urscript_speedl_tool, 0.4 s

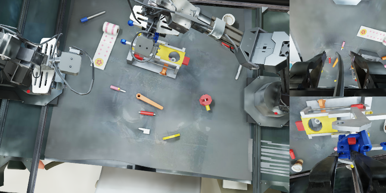R 44 698 350, 5 100 8, -93 2 37, 20. L -241 665 186, 24 97 -3, 8 1 100, 49. Camera 919, 1 98 19, 100 -1 0

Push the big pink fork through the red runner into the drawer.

speedl(in_tool([0.002, 0.000, 0.019, 0.01, 0.00, 0.00]), a=5) # right
rq_move(255) # right
speedl(in_tool([0.000, 0.000, 0.000, 0.00, 0.00, 0.00]), a=5) # left
rq_move(43) # left
